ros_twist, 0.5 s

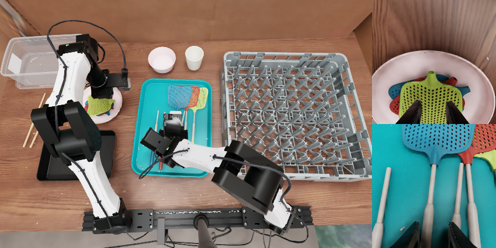R 329 72 26, 70 -8 -70, -6 -100 5, 23. L 450 325 88, 2 1 -100, -98 -17 -2, 23. Camera 70 35 793, 33 0 -94, -2 -100 -1

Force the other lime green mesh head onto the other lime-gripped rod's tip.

right_twist: {linear: {x: -0.008, y: -0.011, z: -0.003}, angular: {x: 0.00, y: -0.03, z: 0.02}}
right_gripper: {position: 0.023}
left_twist: {linear: {x: -0.002, y: 0.000, z: -0.002}, angular: {x: 0.00, y: 0.01, z: 0.00}}
left_gripper: {position: 0.022}
